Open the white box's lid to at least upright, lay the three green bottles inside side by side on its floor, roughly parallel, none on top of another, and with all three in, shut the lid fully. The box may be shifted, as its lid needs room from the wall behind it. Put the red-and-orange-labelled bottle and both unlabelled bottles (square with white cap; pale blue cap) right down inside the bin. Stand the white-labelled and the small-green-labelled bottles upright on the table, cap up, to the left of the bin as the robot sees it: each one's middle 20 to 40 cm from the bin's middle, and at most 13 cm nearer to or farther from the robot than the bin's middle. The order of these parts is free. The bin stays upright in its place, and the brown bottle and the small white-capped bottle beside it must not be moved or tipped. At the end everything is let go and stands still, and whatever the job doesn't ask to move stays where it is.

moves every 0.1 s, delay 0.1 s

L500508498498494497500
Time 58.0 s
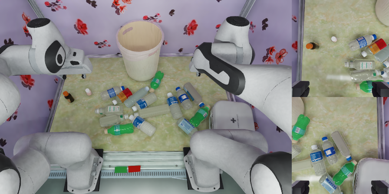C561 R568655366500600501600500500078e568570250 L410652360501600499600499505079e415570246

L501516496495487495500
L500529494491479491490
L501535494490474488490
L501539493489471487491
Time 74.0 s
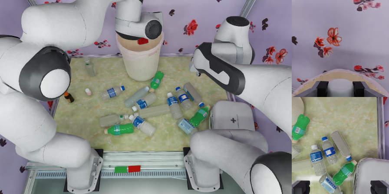C561 R568655366500600501600500500078e568570250 L486636436478545587597500525030e427571310

L503546484
L501536493
L501525497
L500509499
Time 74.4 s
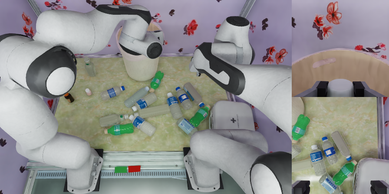C561 R568655366500600501600500500078e568570250 L487652431478544587597500525030e429572313

hold
L500498500
L499498500
L499498500
hold
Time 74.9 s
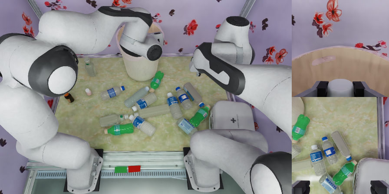C561 R568655366500600501600500500078e568570250 L487652431478544587597500525030e429572313

hold
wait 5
L501500498492500498500
L502501496485500496500
L501499497476500493500
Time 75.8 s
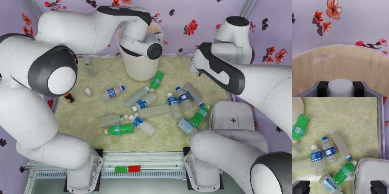C561 R568655366500600501600500500078e568570250 L487653430479553582597500525030e429572313

L500501497471500492500
L502502497468500491500
L503501497469500492500
L504501498469500492500
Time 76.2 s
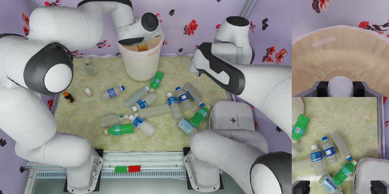C561 R568655366500600501600500500078e568570250 L487653429486584553597499526030e426573315

L503501499470501492500
L502500500471501492500
L502500500471500492500
L503499500478500493500
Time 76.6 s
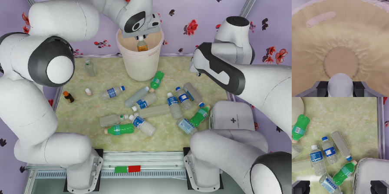C561 R568655366500600501600500500078e568570250 L487654428496599514596500527030e425577322

L503498501485501495500
L499508507493500498500
L497516516497500499500
L495529523
